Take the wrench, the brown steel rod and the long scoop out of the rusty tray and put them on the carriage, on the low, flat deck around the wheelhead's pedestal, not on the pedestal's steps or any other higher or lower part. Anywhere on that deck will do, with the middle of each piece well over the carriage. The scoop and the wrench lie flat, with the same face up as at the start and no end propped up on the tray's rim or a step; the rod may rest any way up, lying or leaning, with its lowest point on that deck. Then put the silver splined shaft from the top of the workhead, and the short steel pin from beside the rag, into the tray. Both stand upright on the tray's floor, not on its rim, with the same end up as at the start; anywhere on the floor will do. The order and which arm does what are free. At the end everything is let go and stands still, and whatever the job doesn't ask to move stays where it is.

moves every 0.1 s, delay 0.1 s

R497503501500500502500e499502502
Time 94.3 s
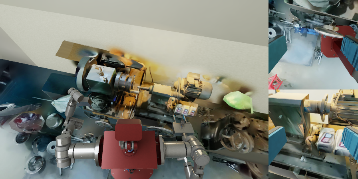C561 R589790346500535594600501500074e583756211 L394791364502600501600498499075e378761323

R487514504498500506500e497508506
R475526510496501512500e495517513
R462536515494501517500e493525521
R447542520492499520500e491530528
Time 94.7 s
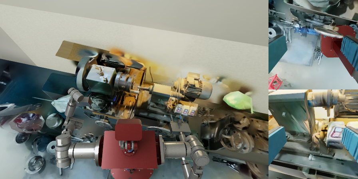C561 R582798350497539592599514498074e582761215 L395791364502600501600498499075e378761323

R432544524490498523500e489534536
R419543526488497524500e487534544
R408539527486495522500e486533551
R402533525485493520500e485530557
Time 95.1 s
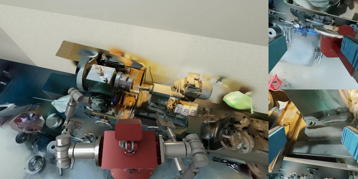C561 R551818360479550584588547495074e577775232 L395791364502600501600498499075e378761323

R402527521484492516500e484524561
R407523517484491510500e483518565
R418519513485492505500e483511566
R433516511486493500500e484504565
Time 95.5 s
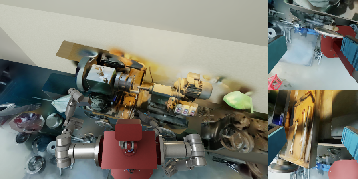C561 R510830368459563566578562489074e569784259 L395791364502600501600498499075e378761323

R449514511487495495500e484497563
R466511513489498492500e484492559
R482507515492500490500e486488552
R495504517495502488500e488485545
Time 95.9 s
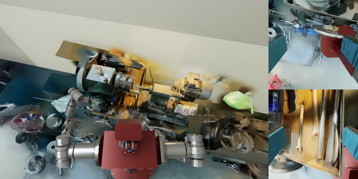C561 R491837373462577551583553481074e562783285 L395791364502600501600498499075e378761323

R504501518497503488500e489485538
R508499517498504490500e491486529
R507498513499503493500e493489520
R504498507500501496500e496493511
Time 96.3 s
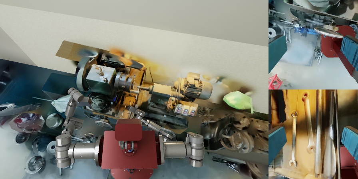C561 R493837381477584549589539474074e558777300 L395791364502600501600498499075e378761323

Re498498504
hold
R499502498
R499502498
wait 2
R498504500499500498486
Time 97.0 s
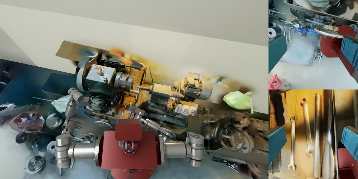C561 R494836382480585549589537474074e557776303 L395791364502600501600498499075e378761323

R495508500498500496486
R494509500498500496481
R494509501499500496485e493488515
R494509501499500496481e495486520
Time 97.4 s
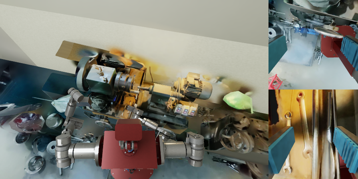C561 R492840382485587546591531472050e553773305 L395791364502600501600498499075e378761323

R494509501499500495484
R495509501499500495482
R496509502499500496486
R498510501499500498495
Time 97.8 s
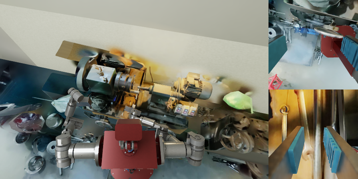C561 R490845382491589545593524472024e550766313 L395791364502600501600498499075e378761323

R499509502
R500510501
R500510500
R500507500
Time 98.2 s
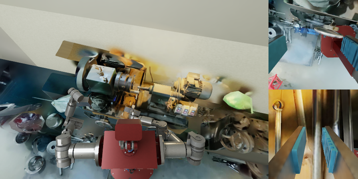C561 R489849382492589544593523472021e548762317 L395791364502600501600498499075e378761323

R500505500
R500503501
R500502501
R500501500500500500495
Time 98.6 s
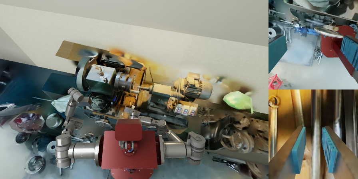C561 R489851382492589544593522472021e547760318 L395791364502600501600498499075e378761323

R499501500500500500495
R500501500500500500490
R500500500500500500491
R500500500500500500495
